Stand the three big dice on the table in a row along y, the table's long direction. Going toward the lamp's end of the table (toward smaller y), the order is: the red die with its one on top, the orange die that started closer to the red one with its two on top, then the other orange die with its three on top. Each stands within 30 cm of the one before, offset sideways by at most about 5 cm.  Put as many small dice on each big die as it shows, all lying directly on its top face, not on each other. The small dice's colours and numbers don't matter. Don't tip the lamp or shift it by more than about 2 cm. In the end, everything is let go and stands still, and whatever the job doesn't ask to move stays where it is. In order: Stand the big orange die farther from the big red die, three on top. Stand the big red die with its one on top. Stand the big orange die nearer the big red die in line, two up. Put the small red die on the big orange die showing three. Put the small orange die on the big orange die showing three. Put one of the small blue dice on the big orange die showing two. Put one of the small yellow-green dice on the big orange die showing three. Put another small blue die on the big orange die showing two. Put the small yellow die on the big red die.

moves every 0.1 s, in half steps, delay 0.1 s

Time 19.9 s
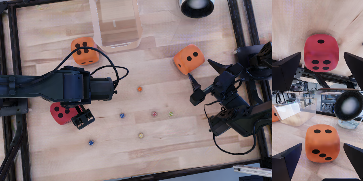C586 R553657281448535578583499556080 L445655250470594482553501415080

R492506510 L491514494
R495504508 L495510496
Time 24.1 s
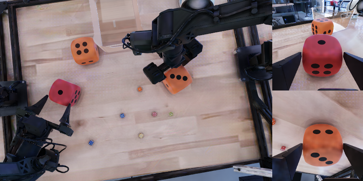C586 R532659277520594472582499557078 L433658253534534588593501464078

hold
hold
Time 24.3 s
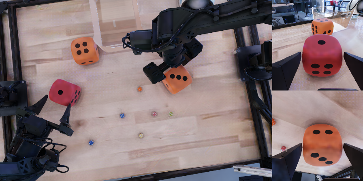C586 R532659277520594472582499557079 L433658253534534588593501464079

hold
R494486506 L497490488
R490474514 L491482475
R487458513504488507494 L498458478493488500500
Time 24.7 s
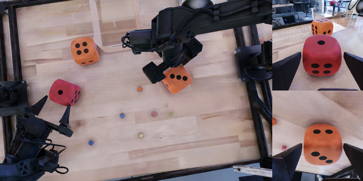C586 R531657277520594472582500557079 L432657252534534588593501463079

R490454506508478512494 L506440487486476500500
R482452476512462523474 L540436529484466501500
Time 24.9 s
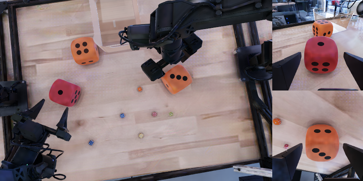C586 R530653279519595474580501560076 L432652250530536588595500468079

R478452450514452529477 L571440566482462502500
R474470415516446532468 L585462595482464502500
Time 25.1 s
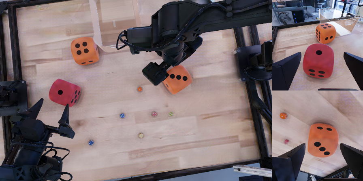C586 R529648276515597481570503571060 L437646254518542589598499481079

R468486397517446534480 L586482601484466501500
R468514387516444532488 L574514605484466501500
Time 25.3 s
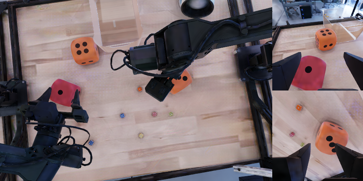C586 R526646267507599488554507584041 L446643263506547588600500493079

R468530383516444532500 L565534606483466499500
R472556397518446531500 L537546581487472501500
